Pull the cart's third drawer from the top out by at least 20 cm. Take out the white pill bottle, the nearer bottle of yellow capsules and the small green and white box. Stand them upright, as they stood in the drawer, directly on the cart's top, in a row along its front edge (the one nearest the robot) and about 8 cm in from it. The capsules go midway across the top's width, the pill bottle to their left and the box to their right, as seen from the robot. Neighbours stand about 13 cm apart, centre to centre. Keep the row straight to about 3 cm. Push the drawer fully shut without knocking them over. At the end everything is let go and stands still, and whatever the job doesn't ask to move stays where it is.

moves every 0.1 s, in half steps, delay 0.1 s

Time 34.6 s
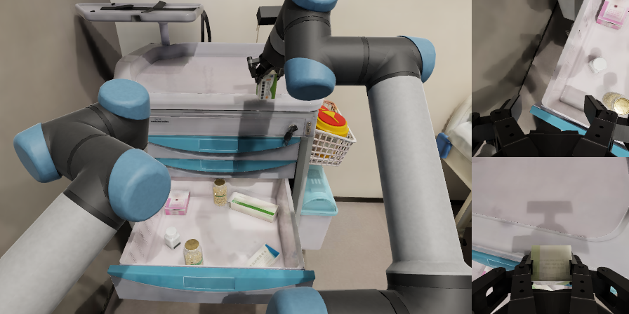C534 R519563431484572567597500523033 L439616372474595518591518538070

R499502519 L521522504507464514500
R499504519 L521522504507464514500
R501502517 L523520506509464516500
R501502517 L523518506510464514500
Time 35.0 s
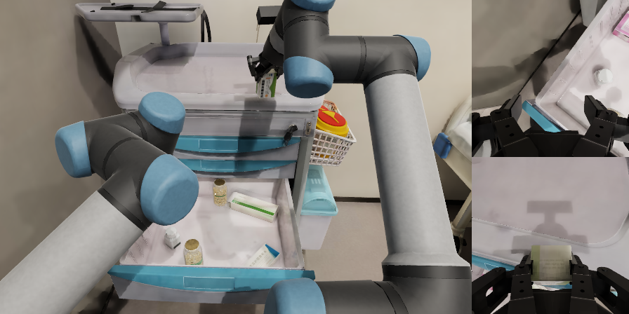C534 R519564435484572567597500523033 L443620373461591515577523559070

R501502517 L523518506508464513500
R501504517 L521518504508464513500
R501504517 L523518506507464514500
R499502519 L524518504509464516500
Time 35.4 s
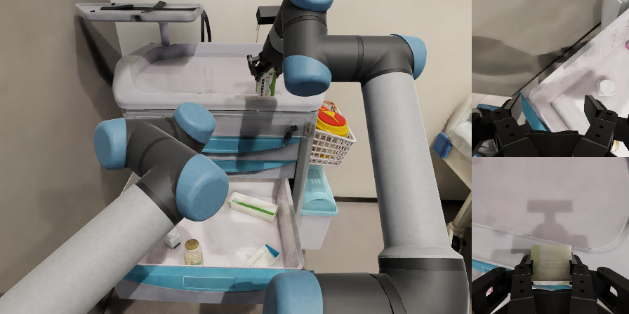C534 R519564437484572567597500523033 L447624373451586510560526576070

R499502519 L524518504507464514500
R499502519 L524518504507464514500
R501504517 L523518506507464514500
R501504517 L524518504509464516500
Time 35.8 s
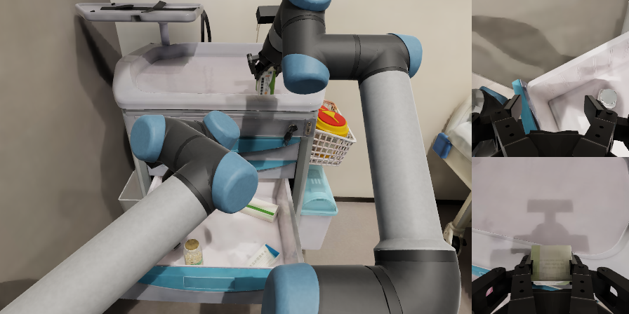C534 R520564441484572568597500523033 L451628374441581501538526589070

R501504517 L524518504510464514500
R501502517 L524520504508464513500
R501502517 L524520504508464513500
R499504519 L524520504507464514500
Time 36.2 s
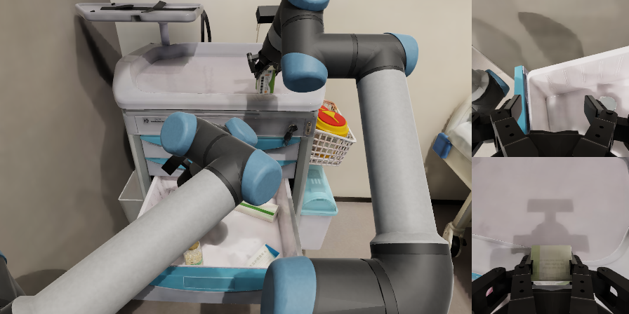C534 R520565444484572568597500523033 L456631375435576491515523596070

R499504519 L524518504507464514500
R499504519 L524518504507464514500
R499502516 L524518504508462513500
R501504517 L524520504507462514500
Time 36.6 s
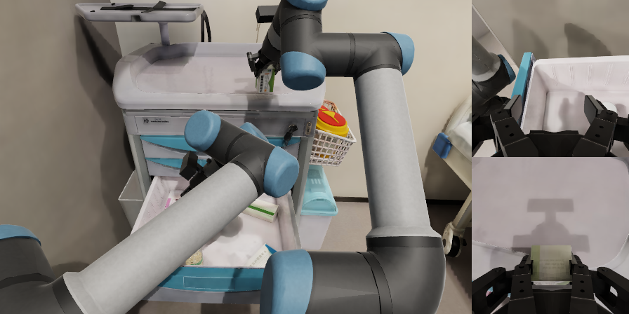C534 R520565447484572568597500523033 L460635375432570480490519598070

R501504517 L522520503507462514500
R501506517 L522520503507464514500
R499506516 L522518503508466513500
R498504511 L515512503506478509500
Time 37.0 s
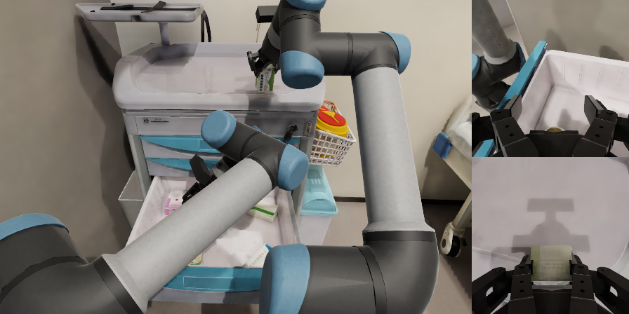C534 R520565450484572568597500523033 L464638375432565467467512593070

R498504511 L512512503504480508500
R499506509 L512514503504480508500
R498506511 L515516503504478508500
R499506509 L512514501503482507500
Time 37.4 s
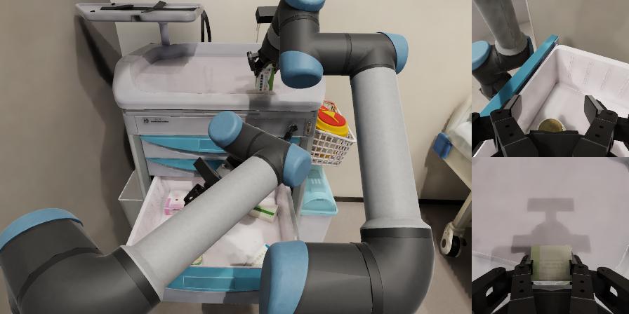C534 R520566452484572568597500523033 L467641376433563460454507588070

R499508509 L509514501503484507500
R499510509 L508514503504486505500
R499510509 L508512503504488505500
R498510506 L506510502502490504500
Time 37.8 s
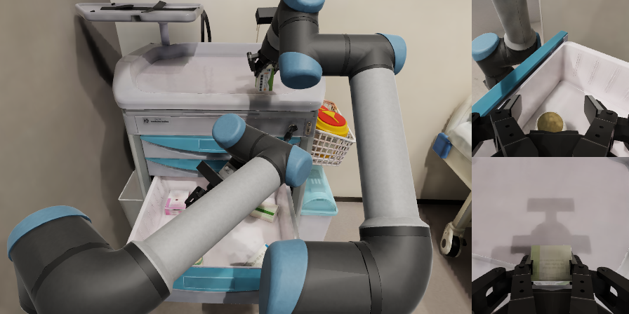C534 R520567453484572568597500523033 L469644376435561455445503584070

R499508504 L503510502501492503500
R499508504 L503510502502494501500
R498506503 L503510502502494501500
R498506503 L504510501501494503500
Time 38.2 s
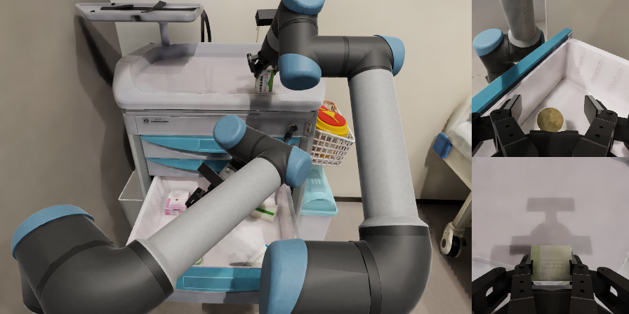C534 R520568454484572568597500523033 L470645376436561453442501581070

R498506503 L502510501
R499504502 L502508501499496502500
R499506502 L500508500
R499506502 L500508500
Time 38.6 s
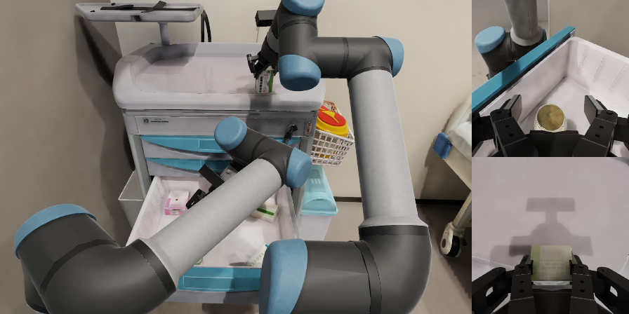C534 R520568454484572568597500523033 L470647376437560452440501580070

R499504502 L499508502
L499506502
R500502500 L500506500
R499504502 L500506500502498501500
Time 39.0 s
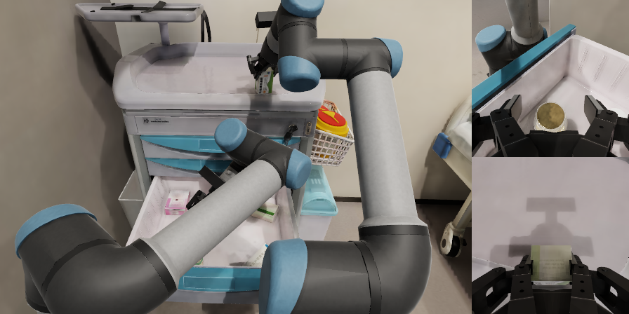C534 R520569455484572567597500523033 L470648376437560451439501579070

L500508500
L500508500
R500502500 L498506499
L500506500
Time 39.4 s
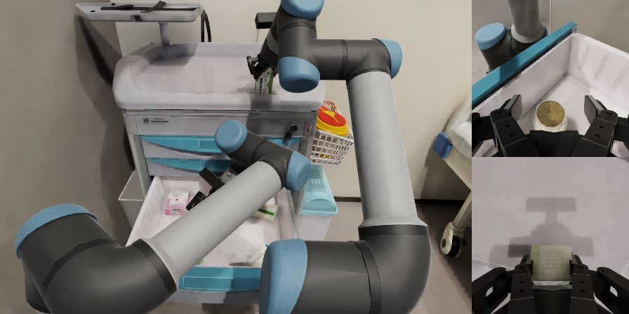C534 R520570455484572567597500523033 L470649376437560451439500579070

R500502500 L500506500
L500504500
hold
hold
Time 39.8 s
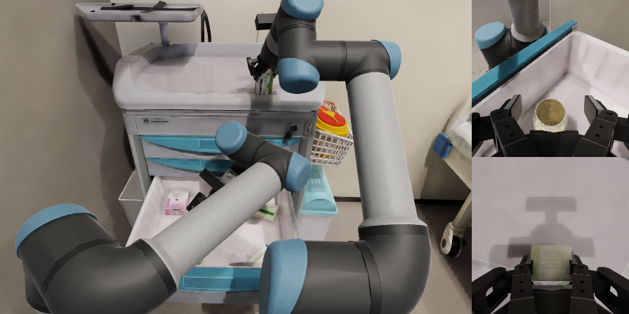C534 R520570455484572567597500523033 L471650376437560451439500579070

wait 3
R500500500500500500527
R500500500500500500527
R499500497500500500527
R499498497500500500521
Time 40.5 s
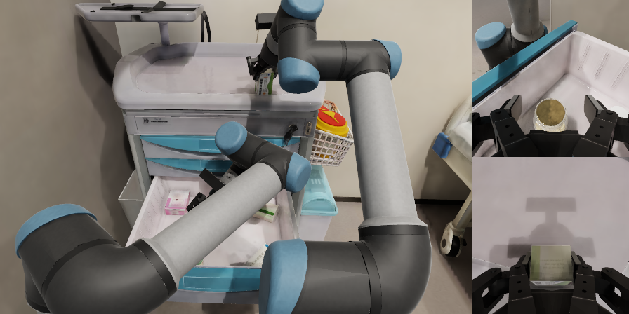C534 R520570455484572567597500523045 L471650376437560451439500579070

R501498496500500500508
R501496496
R502492489
R504486483
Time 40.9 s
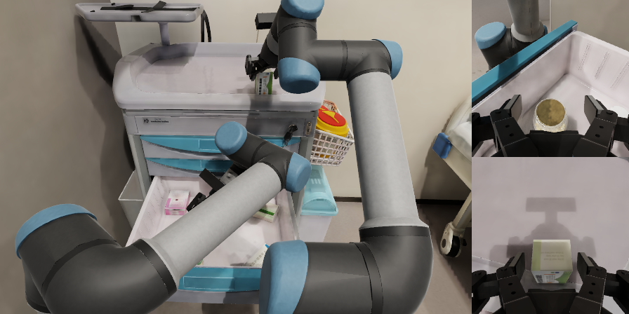C534 R520570454484572567597500523060 L471650376437560451439500579070

R510470463
R514456447
R514448435
R509450432
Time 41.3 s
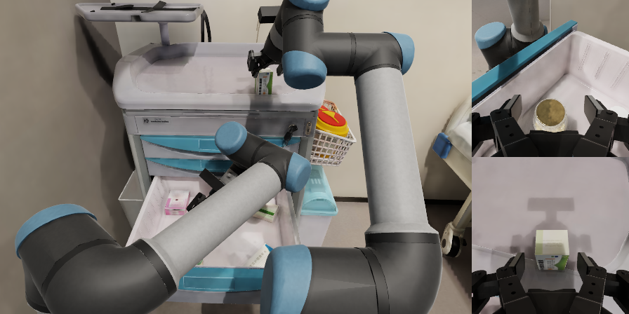C534 R521564447484572567597500523060 L471650376437560451439500579070

R508450431
R506450430
R505468456
R503486481
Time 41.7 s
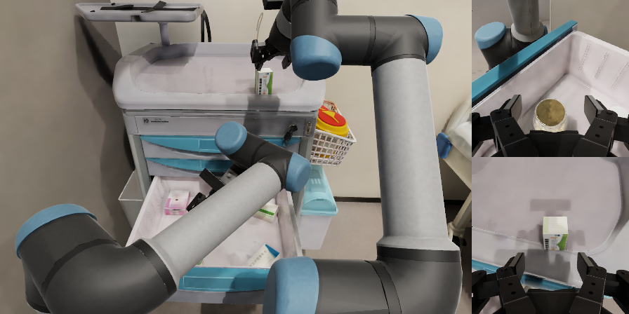C534 R522556435484572567597500523060 L471650376437560451439500579070

hold
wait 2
R507500497
R523502484498502499500
R547506466497506498500
